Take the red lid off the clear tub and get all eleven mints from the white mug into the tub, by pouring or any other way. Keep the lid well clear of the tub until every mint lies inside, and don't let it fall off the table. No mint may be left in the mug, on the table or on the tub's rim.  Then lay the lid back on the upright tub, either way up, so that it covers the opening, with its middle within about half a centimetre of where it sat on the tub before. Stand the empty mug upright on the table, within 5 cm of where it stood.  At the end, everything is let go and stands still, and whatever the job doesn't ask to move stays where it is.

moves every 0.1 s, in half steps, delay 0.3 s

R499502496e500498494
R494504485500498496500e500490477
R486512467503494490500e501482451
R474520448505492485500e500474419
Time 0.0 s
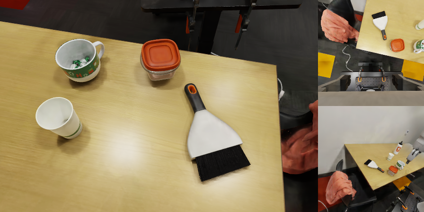C562 R559542382501600500400501500078e559454494

R463528435505492483500e497472399
R451538426504492482500e492478386
R436550424502492482500e487486373
R419566419500492483500e482496359
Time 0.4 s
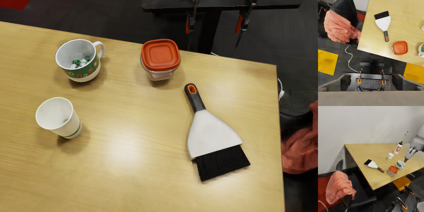C562 R554546373509600503401509495078e558450481

R405580422499492485500e474508356
R393592431498492488500e468522356
R383602443497494492500e463536360
R375610457496494495500e460550368
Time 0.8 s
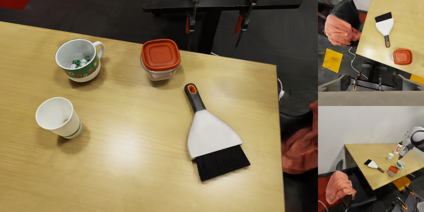C562 R538559357521598505403521489078e555450455

R374614472497494497500e456560380
R380612487497494499500e456566393
R390606498499494503500e459566411
R402594506500494504500e465564428
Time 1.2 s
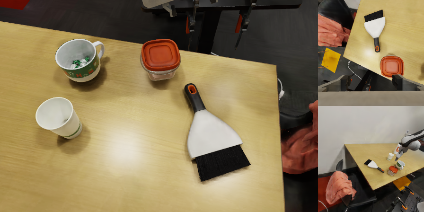C562 R512582349524597504404524485078e547458428

R421578512499494503500e471556445
R443554513499494503500e478542463
R468530505e489522481
R491510499e497508492
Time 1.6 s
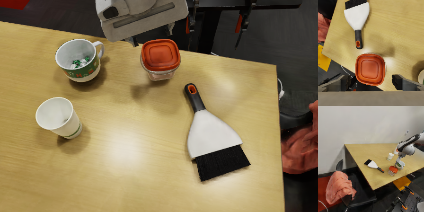C562 R491602351522598505404522480078e539470413

hold
hold
hold
hold
